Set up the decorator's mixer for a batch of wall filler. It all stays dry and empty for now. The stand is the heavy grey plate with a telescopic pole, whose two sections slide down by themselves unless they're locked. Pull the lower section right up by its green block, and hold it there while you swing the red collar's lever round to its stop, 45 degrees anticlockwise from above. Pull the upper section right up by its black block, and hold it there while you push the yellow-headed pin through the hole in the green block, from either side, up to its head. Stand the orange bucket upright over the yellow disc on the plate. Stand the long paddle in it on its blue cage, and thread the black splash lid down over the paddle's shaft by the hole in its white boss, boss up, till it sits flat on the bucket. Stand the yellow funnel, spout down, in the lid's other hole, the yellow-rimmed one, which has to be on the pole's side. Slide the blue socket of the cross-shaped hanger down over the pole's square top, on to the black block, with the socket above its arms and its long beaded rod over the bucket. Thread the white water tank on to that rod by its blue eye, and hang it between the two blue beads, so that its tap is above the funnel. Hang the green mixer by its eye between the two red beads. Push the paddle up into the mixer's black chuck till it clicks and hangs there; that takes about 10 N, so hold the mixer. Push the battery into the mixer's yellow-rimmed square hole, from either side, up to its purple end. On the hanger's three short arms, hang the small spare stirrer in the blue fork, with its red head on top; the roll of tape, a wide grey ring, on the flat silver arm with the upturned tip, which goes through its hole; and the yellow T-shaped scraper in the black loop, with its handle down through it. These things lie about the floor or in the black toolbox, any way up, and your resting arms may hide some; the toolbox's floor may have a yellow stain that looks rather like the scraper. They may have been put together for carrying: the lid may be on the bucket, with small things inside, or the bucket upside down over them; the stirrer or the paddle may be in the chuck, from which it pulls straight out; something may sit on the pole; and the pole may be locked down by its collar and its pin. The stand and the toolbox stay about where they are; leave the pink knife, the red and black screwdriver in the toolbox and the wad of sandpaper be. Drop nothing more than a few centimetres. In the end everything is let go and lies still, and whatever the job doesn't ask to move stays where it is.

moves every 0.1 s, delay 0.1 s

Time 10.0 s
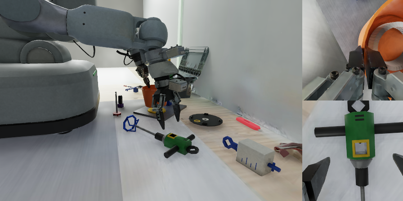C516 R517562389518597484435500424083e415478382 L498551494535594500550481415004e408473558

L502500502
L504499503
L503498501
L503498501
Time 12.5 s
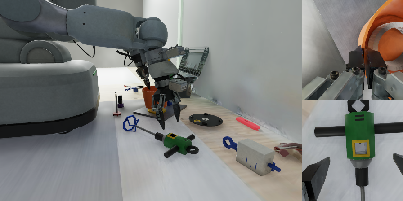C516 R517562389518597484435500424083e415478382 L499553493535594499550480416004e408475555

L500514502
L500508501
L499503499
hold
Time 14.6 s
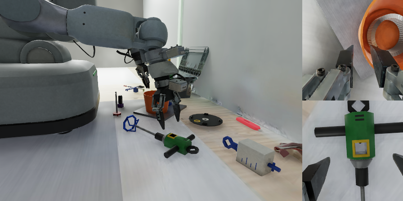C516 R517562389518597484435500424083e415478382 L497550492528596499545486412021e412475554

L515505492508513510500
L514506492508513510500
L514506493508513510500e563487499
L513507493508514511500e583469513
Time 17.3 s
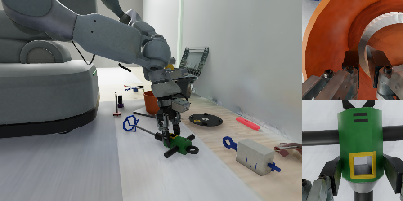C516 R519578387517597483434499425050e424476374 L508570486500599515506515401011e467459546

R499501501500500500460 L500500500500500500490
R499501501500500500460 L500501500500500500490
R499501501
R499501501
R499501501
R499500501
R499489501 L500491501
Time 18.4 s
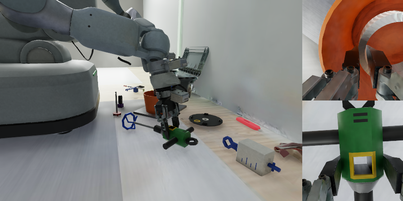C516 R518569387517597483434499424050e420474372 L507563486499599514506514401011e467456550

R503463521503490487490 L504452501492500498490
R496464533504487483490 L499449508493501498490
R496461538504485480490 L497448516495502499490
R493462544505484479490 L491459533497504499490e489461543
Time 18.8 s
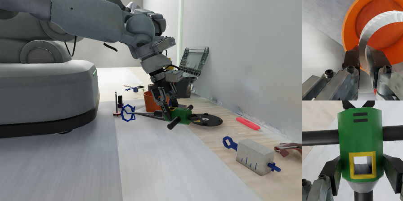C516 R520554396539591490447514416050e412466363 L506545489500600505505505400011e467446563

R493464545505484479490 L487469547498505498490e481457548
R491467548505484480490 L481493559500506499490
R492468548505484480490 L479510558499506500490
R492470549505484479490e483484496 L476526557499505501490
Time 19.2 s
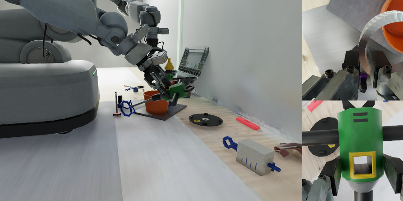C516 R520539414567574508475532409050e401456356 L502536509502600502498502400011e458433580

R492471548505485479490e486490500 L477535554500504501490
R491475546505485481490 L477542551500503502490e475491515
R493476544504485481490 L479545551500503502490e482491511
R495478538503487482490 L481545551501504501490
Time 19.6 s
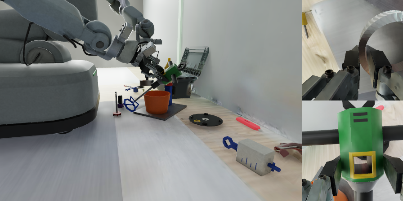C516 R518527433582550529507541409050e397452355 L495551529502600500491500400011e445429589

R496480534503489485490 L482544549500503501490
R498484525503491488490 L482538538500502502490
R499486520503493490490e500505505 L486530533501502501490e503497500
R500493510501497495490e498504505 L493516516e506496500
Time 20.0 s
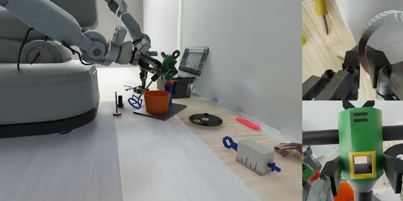C516 R516519446585531543529541413050e398453355 L489566546501600499485499401011e440429591

R501497503 L498505509
R502497500 L503499500
R502497501 L502499499
R502497501
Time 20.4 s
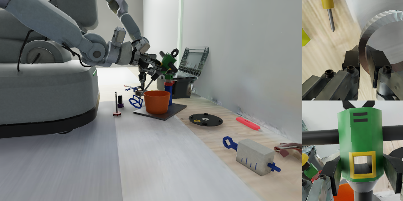C516 R516518447585529544531541414050e397454356 L488569549501600500485500401011e442428591

R502497501
R501497500
R501497500
R501498500
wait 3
L500507501503500500490
L500513501506500500490
L498516498506500501490
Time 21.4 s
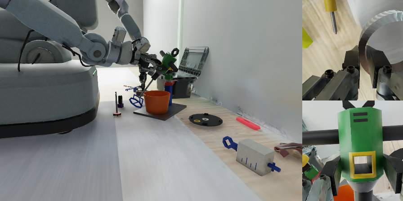C516 R517518447585529544531541414050e398454356 L489570549502600503484503401011e443429590

L497515499505500501490e519506489
L497513500e518501492
L498510503
L499505504501500500516
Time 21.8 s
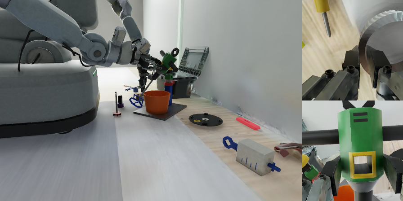C516 R517518447585528544531541414050e398454356 L488576548501600508484508402011e449431586

L499502501500499500516
L497502500500500501514
L497502500500500501505
L497501500
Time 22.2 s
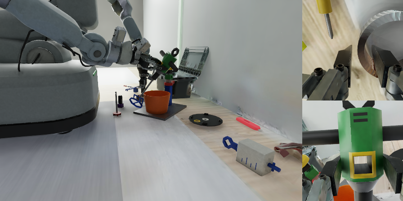C516 R517518447585528544531541414050e398454356 L489576549502600509485509402025e449431586

L497501500
L497501500
L497501500
L497501500
L498489500
L498477500
L503467491496502498500
L506463480492505497500e494472513
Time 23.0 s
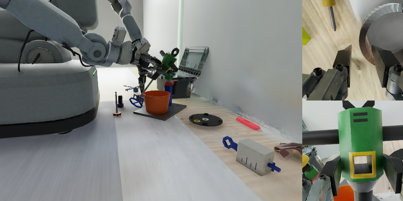C516 R517518447585528544531541414050e398454356 L487571549501600508484508402026e447428588

L508463465487509495500e493471512
L509464456483511493500
L507466450481512493505
L508467448481512493505
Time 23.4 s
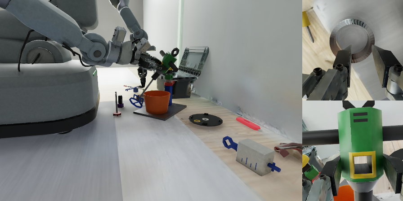C516 R517518447585528544531541414050e398454356 L490557534508599487471490405026e444419593

L509469445481512493506
L509471445481512493500
L509473445481513493505
L510475445481512493500
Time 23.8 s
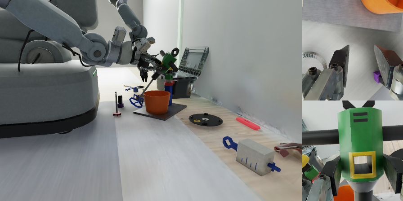C516 R517518447585528544531541414050e398454356 L493544511512590458453468418032e442416594

L511478443481512492505
L511480444481512492500
L508484445482512494500e512524488
L509486447482511494500e512529486
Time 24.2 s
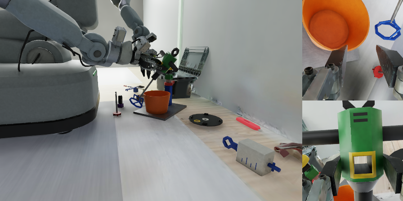C516 R517518447585528544531541414050e398454356 L496535487510573433435453440037e447420591

L510489450483510494500
L508492455486509494500
L507495466489507495500
L505497474491505497500e507520486
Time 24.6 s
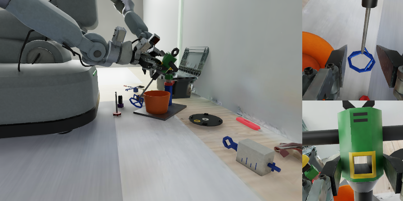C516 R517518447585528544531541414050e398454356 L498530466504555417424448462037e453429585

L504500488496502498500e501513493
L503500496
L502500500
L502499500
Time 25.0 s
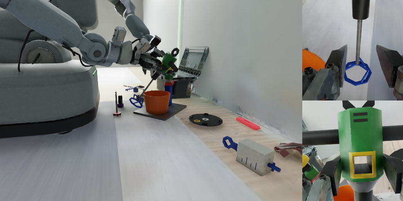C516 R517518447585528544531541414050e398454356 L499530462502550414422447467037e455434582

L502499501
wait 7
L501504492
L502508483500501499500
L501511476
L501513475500501499500
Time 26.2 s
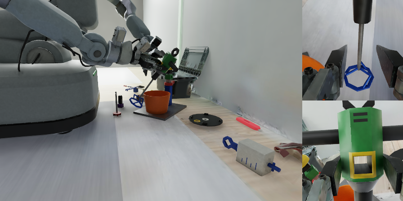C516 R517518447585528544531541414050e398454356 L500531458502550414421448468037e457436579

L500513479500501499495
L500511482500501500495
L500509488e500512491
L500506490e498511494
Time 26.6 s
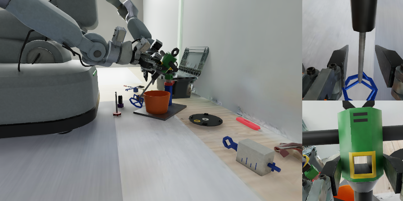C516 R517518447585528544531541414050e398454356 L500536450502550413420449469034e460440574

L499503495500499500467
L499501497500500500467
L499500499500500500479
L499501499500500500493
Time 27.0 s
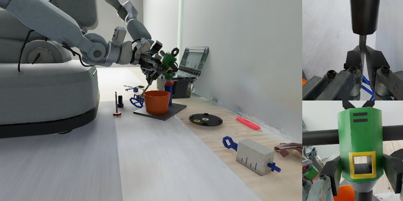C516 R517518447585528544531541414050e398454356 L500537448502550414420449468008e460443573

L499500499500500500493
L499500499500500500493
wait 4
R504495500
R508489499
R511484498
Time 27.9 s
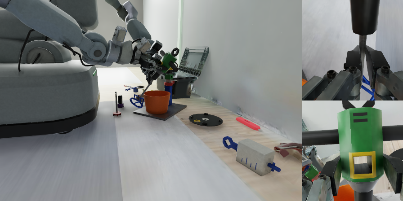C516 R517517447585529545531540414050e398454356 L500536448503550413420449468008e460443573

R513480498 L498502500
R522480496503500500490 L496504501
R531480495506500501490 L495506503
R535497490509500506490 L493507503
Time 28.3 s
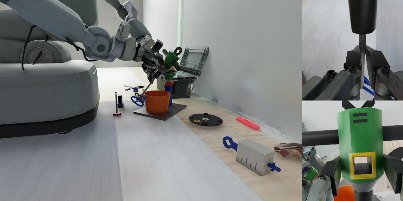C516 R520516446582533546530543415050e401453353 L503535447504549413419450468008e460443573

R536513484510499511490 L489508503502502502493
R518531475505498516490 L486497504501502503492
R499547466499497519490e510493489 L485485505500503503491
R479557462490497521490e503488488 L492467511499502498491
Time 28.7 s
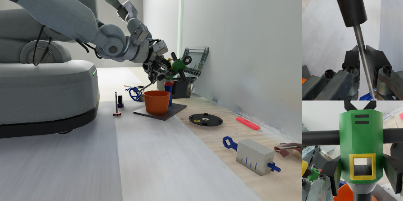C516 R525523445571542556524560424051e408453349 L502535449504551414420450467011e459441575

R467567454483498522460 L504450515497500492490
R454560465481497522460 L513452521496498484493e470481529
R454545478481497519460 L511463526496497479500e462487527
R454539483479498517460 L510479532496495478500
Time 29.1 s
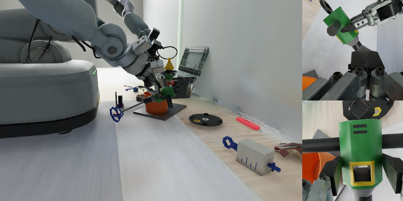C516 R511548429552573544510546412050e410449345 L503520457512547413413463468000e452434583

R500500500500500500460 L500500500500500500500
R500500500500500500460 L500500500500500500500
R494510485493501504490 L505489501498501492500
R488510496496500504490 L504499510500498497500
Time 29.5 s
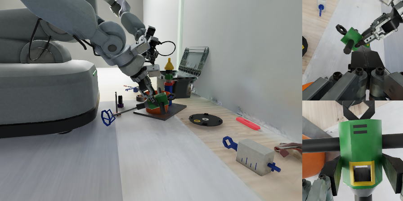C516 R505553425545582536507536407050e410449345 L505516461519543412410473467000e446433587

R498500503
hold
hold
hold
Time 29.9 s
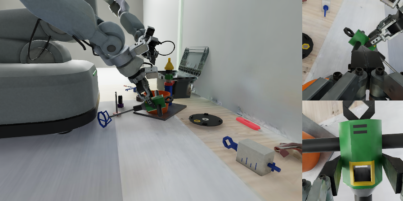C516 R504554425544583534507535407050e410449345 L505516462521543412410474466000e444432588

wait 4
R503489500 L498504509500498498514
R506478501 L496509519501497495508
R509468504502498497490 L492517529502495494513
R508465507503496494490 L491519532501494493507
R505465513506492490490 L490521534501494493514
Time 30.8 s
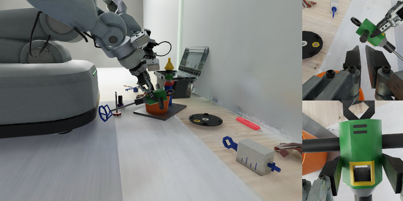C516 R505545426545582536509536407050e411446342 L505519470529541413410482461011e439432590

R504464519508489486490 L491522535502494493510
R502461521509486484490 L491522535502494493515e473504504
R501457524511485482490 L490522535502494494510e473506503
R502455525511485481490e499485493 L493519532501493494512
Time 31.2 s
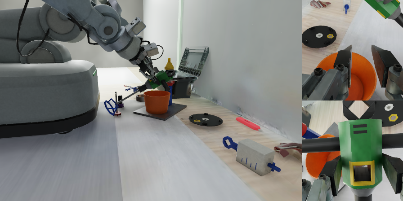C516 R508529435553565554533543416050e412437337 L501526483540538417411493454027e430432592

R500456525511485482490e499492496 L495516529501494494508
R501456525511485481490 L497511517501497497505
R502457525510485480490 L499506508
R502459527510485481490 L500501502
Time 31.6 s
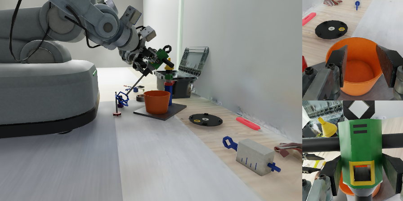C516 R508510447553539575563541434050e413435335 L499531491548536420414499448036e424434593

R501459530511484481490
R501462532511484481490
R502465533511485481490e512534517
R502473534511486481490e514542524 Le493503500
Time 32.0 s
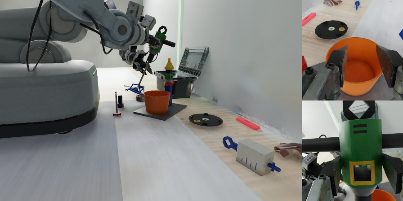C516 R508493461540513591586529458050e419442338 L499531491548536420414499449036e424434593

R503480535512486481490 Le493503500
R503496532510487483490 L500501502
R504507528509489485490
R504520520506491489490
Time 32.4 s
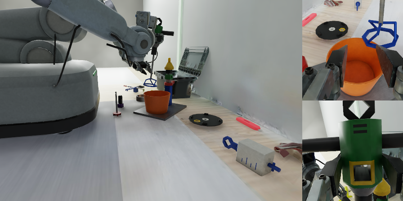C516 R507486475521490597597510480050e426459349 L499531491548535420414499448036e423434593

R504527514505493492490
R504533506502497496490e503525533
R504535501e494521530
R505532497
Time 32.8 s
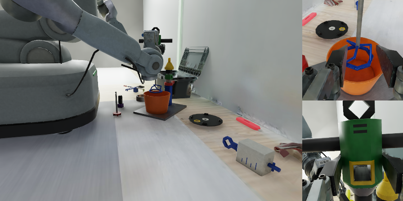C516 R507496481510482598599500489050e432470362 L499531492548536420414499448036e422434593

R505531497
R503524498 Le494503499
R501520499e494511521 Le494503499
R502510499e492509517
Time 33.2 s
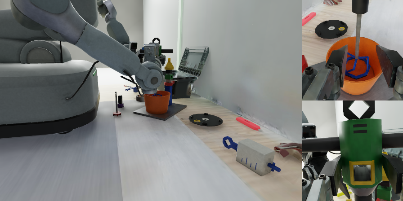C516 R507507480511483598599500489050e432474369 L499531492548536420414499449036e422435593

R505503498
R503501497
hold
hold
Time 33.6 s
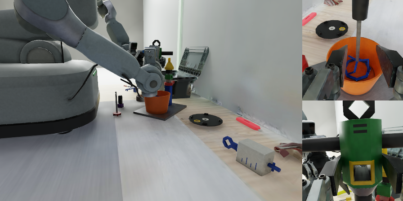C516 R508509480512483598599501488050e430476373 L499531492548536420414499448036e421436592

hold
L506504491
L511507483
L515508475
L518510474
L517510476500500500496
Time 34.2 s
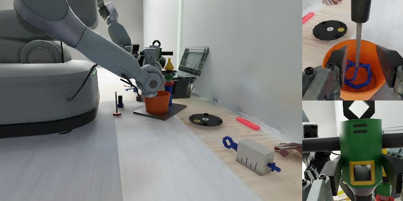C516 R508509480512483598599501488050e430476372 L503534485548536420414499449036e425440589

L515508480e507518487
L512505487e502514491
L507504490
L503503495500500500467
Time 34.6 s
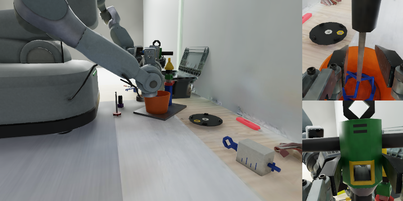C516 R508509480512483598599501488050e430476373 L508537477548536420414499449034e428446585

L501501497500500500467
L501499499500500500478
L501499499500500500493
L501499499500500500493
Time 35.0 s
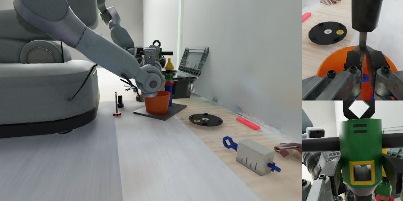C516 R508509480512483598599501488050e430476373 L508538477547537420414499449008e429447584

L501499498500500500493
L501499498
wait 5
L500501499
L500504499
L500506500
L498508501
R498499501 L496510502500500499493
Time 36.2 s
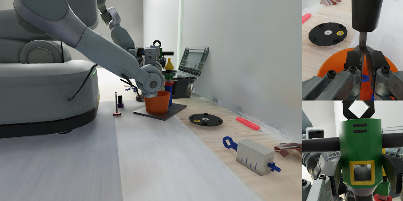C516 R508509480512483598599501487050e430476372 L509538476548536420414499449008e429448584

R498499501 L495512503
L495513504
L498509501
L498508500
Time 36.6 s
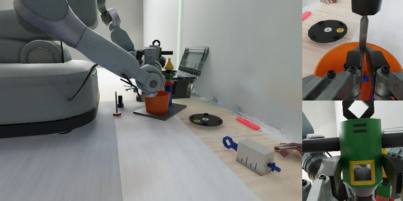C516 R508509480512482598599500488050e430476372 L509542477548536420414500448008e429450582

L497507499
L497505500501500501493
L498505500
L498505499e495505497
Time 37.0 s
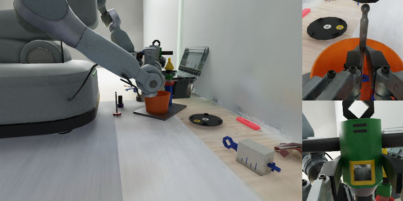C516 R508509480512482598599501488050e430476372 L509544476548537420414500448008e430451581

L499504500e495505497
L499503501
hold
hold
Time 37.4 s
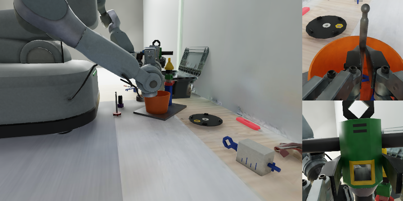C516 R508509480512482598599501488050e430476372 L508546476548537420414500448008e429452581

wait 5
R499494492 L502500500
R498488484498500500490 L503500500499500501493
R495495477492501501490 L505500501
R491504475487501502490e475483478 L506500502
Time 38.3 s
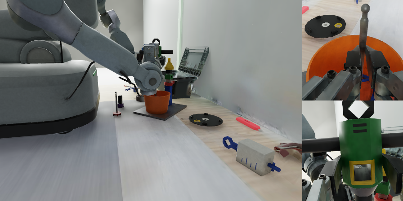C516 R507508476512486598599501488050e428473368 L508546476547537420414498449008e429452580

R485514470481501504490e471477473 L505500502499500500520
R485518465477502504490 L503500501499500500520
R483524462475501504490 L502500501500500500517
R480526465475501505490 L502500501501500500505
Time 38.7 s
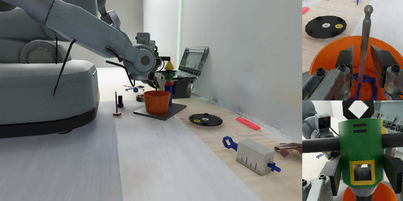C516 R502516462515517598599504485050e419463355 L509546476547536419414498449024e429453580

R480530466475501505490 L496495510
R479531467475501505490 L490491519
R481533468474501505490 L484488528e477485516
R481534470475500505490 L481486529e474483516
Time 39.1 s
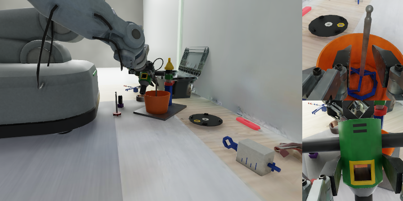C516 R494531447514553583598505480050e414450344 L507544482547536420414498449026e426449583

R482535472475500505490 L483487528
R481538473475501505490 L485488524
R481538476475501505490e504505502 L491493512
R482540476475501505490 L496498503
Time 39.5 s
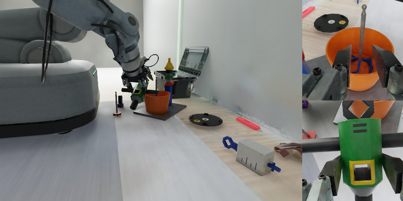C516 R487548433510582556597505476050e416446341 L501539492547537420414499449026e419443588

R487536481478501505490 L499498499
R487535483479500505490 L500499500
R491532488484500504490 Le494503499
R492528493489500503490e480533536 Le494503498
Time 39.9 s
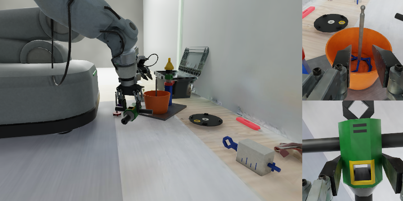C516 R482564423504596526596503473050e419452345 L500538492547536420414498449026e418442589

R496526496494500501490e472530537
R497525500499503501490
R501519496
R502513498
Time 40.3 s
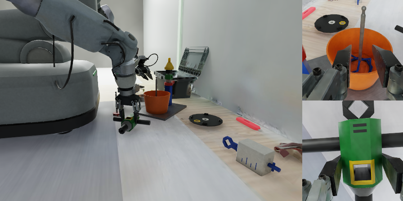C516 R480574422502598519596503473050e413461355 L500538493547536420414498449026e417443589

R501506500e494507511
R500502500e493505509
hold
hold
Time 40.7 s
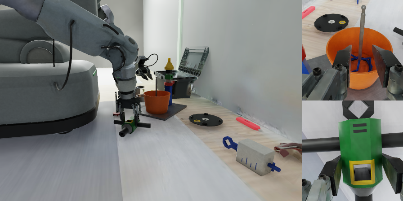C516 R480576422503598519596503473050e412463358 L500539493547536420414498449026e417443589

hold
hold
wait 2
R500500500500500500523
R500500500500500500523
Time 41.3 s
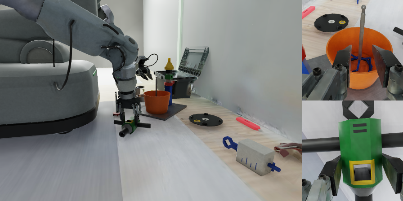C516 R480576422503598519596503473051e412463358 L500539493547536420414498449026e417443589

R500500500500500500521
R500500500500500500507
hold
hold
